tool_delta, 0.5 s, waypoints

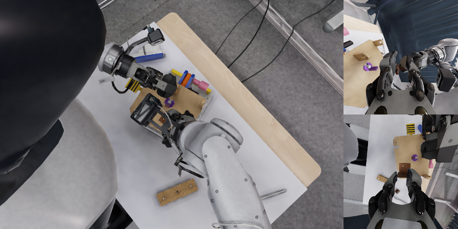R -7 824 200, -35 84 40, 61 -12 79, 25. L -1 798 285, 90 13 -42, -3 -94 -35, 22. Camera 1115, 0 96 26, 100 0 0

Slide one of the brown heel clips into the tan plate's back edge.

R535437597515499493475 L560425392549507560501
